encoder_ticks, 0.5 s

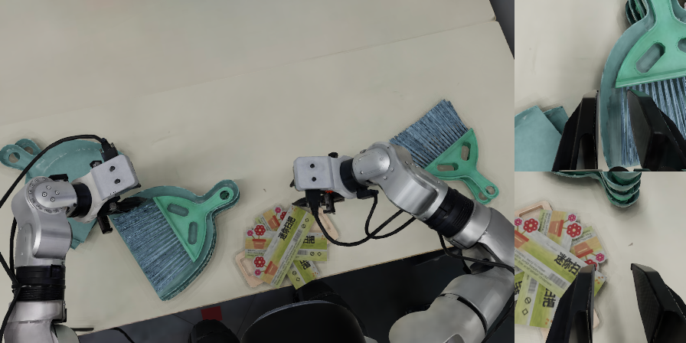R joints -47 -62 36 -17 34 41 54, 271 -73 78, 8 69 -72, 99 -13 -1, 28. L joints -59 68 -44 19 -30 16 -76, 325 176 99, 11 -63 -77, -98 -18 1, 21. Camera 88 38 937, 26 -6 -96, -23 -97 0
1514,1346,2459,1849,2434,2518,2662,28,1373,2827,1543,2268,1702,2232,1181,21

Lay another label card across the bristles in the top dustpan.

1745,1222,2281,1852,2485,2422,2637,34,1302,2829,1461,2121,1719,2288,1181,28
